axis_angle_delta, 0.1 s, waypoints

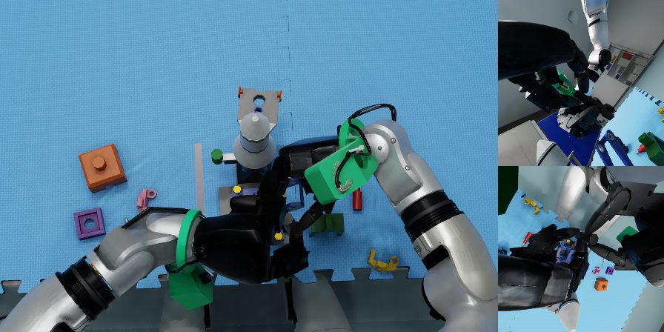R 258 -41 167, -80 24 -55, 38 91 -14, 9, tips -2 75 131, -1 92 130, -43 38 56. L 258 -33 210, 61 -70 -37, 70 70 -16, 15, tips 11 -77 130, 10 -94 131, -37 -38 67. Camera 79 29 1040, 29 -2 -96, -7 -100 0

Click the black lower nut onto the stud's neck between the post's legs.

right position: 0.2 0.4 0.6; rotation: 0.72 -0.68 -0.12 1.3; gripper: 2.6; thumb: 0.0 -0.4 0.1; index: -0.1 0.3 0.1
left position: -0.2 0.0 -0.2; rotation: 0.43 0.18 -0.88 0.6; gripper: 0.0; index: 0.0 0.0 0.0
